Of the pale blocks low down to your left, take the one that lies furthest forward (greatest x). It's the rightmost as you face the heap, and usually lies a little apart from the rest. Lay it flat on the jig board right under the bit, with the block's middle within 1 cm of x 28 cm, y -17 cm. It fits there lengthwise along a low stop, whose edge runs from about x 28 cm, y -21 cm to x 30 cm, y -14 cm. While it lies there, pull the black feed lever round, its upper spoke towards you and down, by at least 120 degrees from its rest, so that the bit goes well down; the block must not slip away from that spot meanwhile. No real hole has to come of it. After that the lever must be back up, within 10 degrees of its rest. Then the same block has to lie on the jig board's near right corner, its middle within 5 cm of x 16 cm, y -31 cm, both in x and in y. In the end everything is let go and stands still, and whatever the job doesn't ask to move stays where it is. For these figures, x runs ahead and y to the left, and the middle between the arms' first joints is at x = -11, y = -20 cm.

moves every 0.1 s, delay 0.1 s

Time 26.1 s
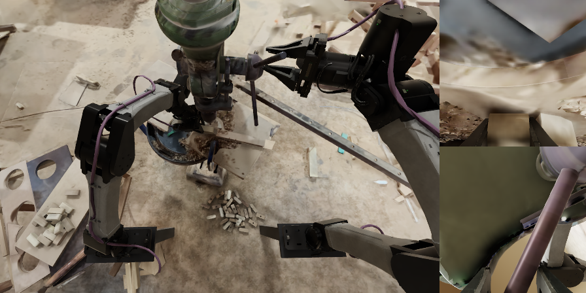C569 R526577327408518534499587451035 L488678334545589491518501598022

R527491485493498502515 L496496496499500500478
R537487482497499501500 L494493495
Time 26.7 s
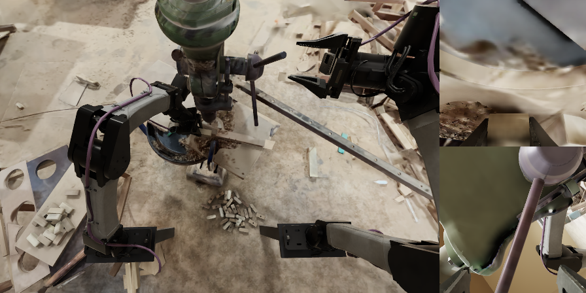C569 R541576326408520535496582442057 L485677330545589489518503598022

R513488477502495501500 L483473471
R507491482501495502500 L489479468502502500490
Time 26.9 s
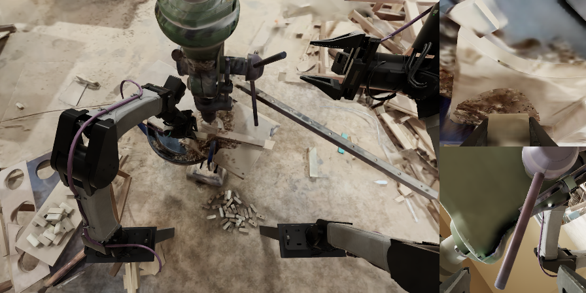C569 R545574322408520534497583444057 L481671323545589490517503598022

R503494487500496502500 L492485465503503501490
R502493490501497502500 L494488461502504501490
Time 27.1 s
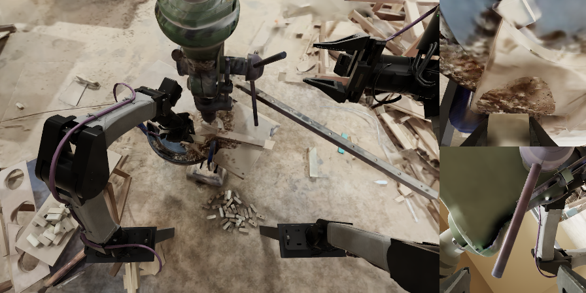C569 R546574321408520532498583444057 L480670319544589490517502598022

R501492492 L499489460503504501490
R501492494 L504489460504505501490
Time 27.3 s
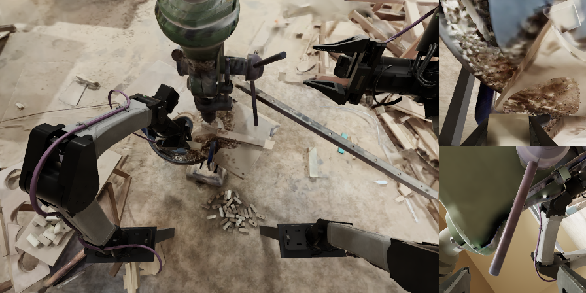C569 R546574321407520532498582443057 L478669312543590490519502598022

R502492494 L505491459504505502490
R501492495 L514493463504505503490
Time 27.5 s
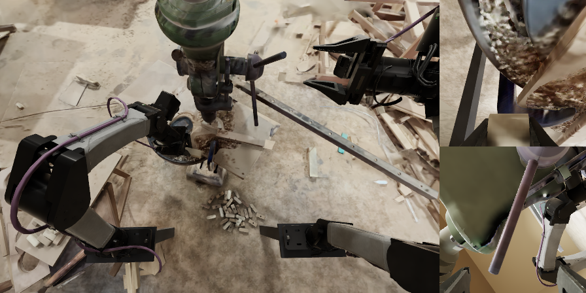C569 R546574320407519531498582443057 L478668305542590489523501597022

R501494496 L521494467505505504490
R500496497 L523496473504505504490
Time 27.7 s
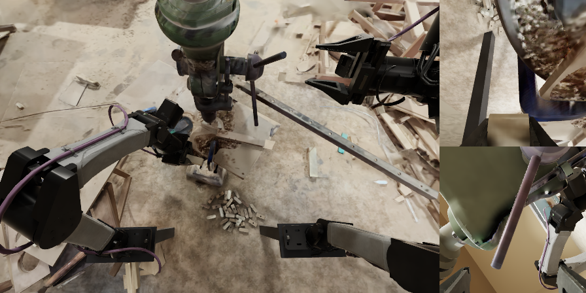C569 R546573320407518531498583444057 L481667299540591490527499596022

R500499498 L528498482504504505490
L533499489504503505490
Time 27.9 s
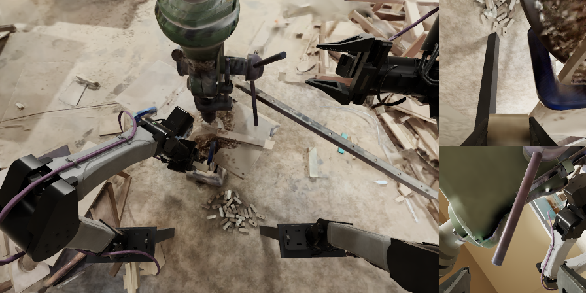C569 R546573319406518530498583444057 L486667293537592490533497594022

L537500494504503506490
L542501501504503505490
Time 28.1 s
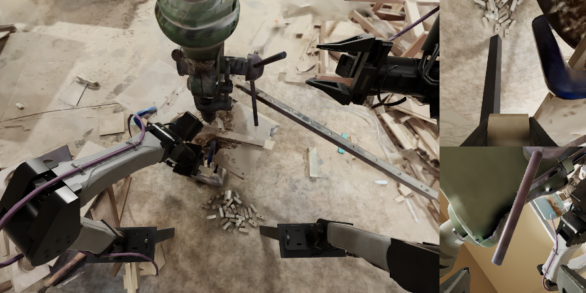C569 R546572319406518530498583444057 L492666290534594491537495593022

L542505506502501505490
L540506508502500505490
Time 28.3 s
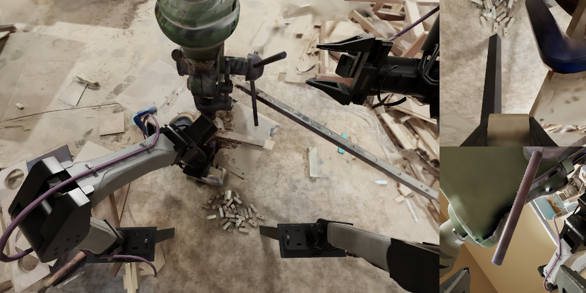C569 R546572319406518530498583444057 L498666290533594492540494591022

L539508512501500505490
L535510513500500504490
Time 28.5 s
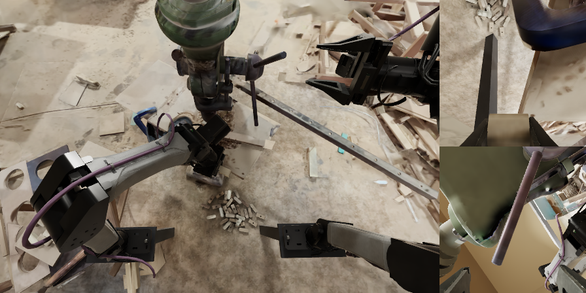C569 R546572319406518530498583444057 L506667292532595493542493591022

L526510512499499504490
L517513511498498504490
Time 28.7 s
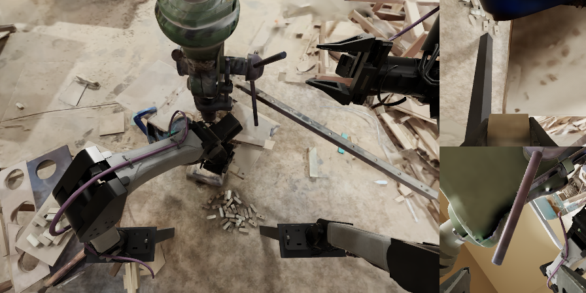C569 R546572319406518530498583444057 L513668295531595495542491590022

L512513509498498504490
L511512508498499504490
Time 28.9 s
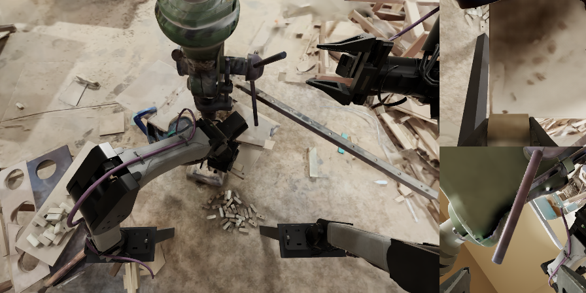C569 R546572319406518530498583445057 L516669297531595495542491590022

L508511506497499503490
L506511503497499503490
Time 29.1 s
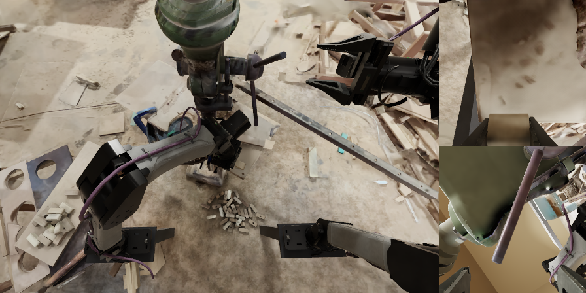C569 R546572319406518530498583445057 L518671299530595495542491590022

L504511502497499503490
L503511502497499503490
